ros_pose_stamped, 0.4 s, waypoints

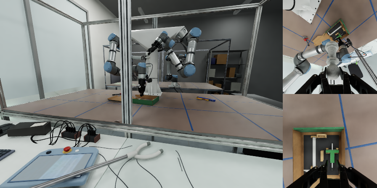R 503 -29 85, 1 -1 -100, 98 -18 1, 34. L 332 -6 508, 42 -53 -74, 78 63 0, 49. Camera 1688 256 341, -95 -23 -20, -24 97 0
right_pose: {position: {x: 0.5028, y: -0.0289, z: 0.0853}, orientation: {x: 0.769, y: 0.639, z: 0.001, w: 0.004}}
right_gripper: {position: 0.0343}
left_pose: {position: {x: 0.3324, y: -0.0056, z: 0.5081}, orientation: {x: 0.402, y: 0.841, z: -0.157, w: 0.326}}
left_gripper: {position: 0.0486}

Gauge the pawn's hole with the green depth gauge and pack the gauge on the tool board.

right_pose: {position: {x: 0.5032, y: -0.0309, z: 0.0909}, orientation: {x: 0.771, y: 0.637, z: 0.003, w: 0.000}}
right_gripper: {position: 0.0341}
left_pose: {position: {x: 0.3320, y: -0.0057, z: 0.5086}, orientation: {x: 0.400, y: 0.842, z: -0.158, w: 0.326}}
left_gripper: {position: 0.0086}
